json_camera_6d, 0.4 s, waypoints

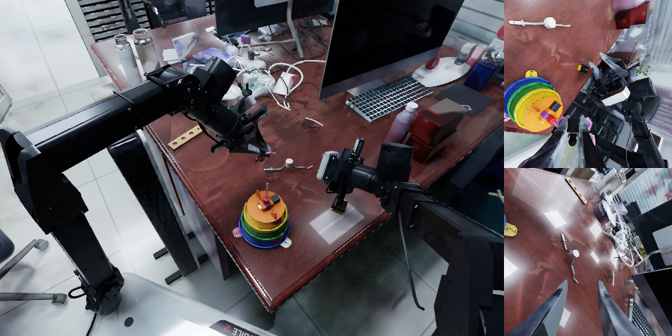R 192 -9 704, -59 -28 76, 29 -95 -12, 37. L 24 -42 609, 72 47 51, 69 -40 -61, 14. Camera 654, 0 -66 -75
{"right": {"position": [0.192, -0.009, 0.704], "rotation": [-0.755, -0.154, -0.638, 0.293, -0.949, -0.118], "gripper": 0.037}, "left": {"position": [0.024, -0.042, 0.609], "rotation": [0.080, -0.790, 0.608, 0.686, -0.398, -0.609], "gripper": 0.014}}

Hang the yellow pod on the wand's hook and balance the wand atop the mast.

{"right": {"position": [0.164, -0.008, 0.774], "rotation": [-0.435, -0.739, -0.515, 0.630, -0.658, 0.413], "gripper": 0.037}, "left": {"position": [0.023, -0.040, 0.610], "rotation": [0.083, -0.788, 0.610, 0.691, -0.396, -0.605], "gripper": 0.000}}
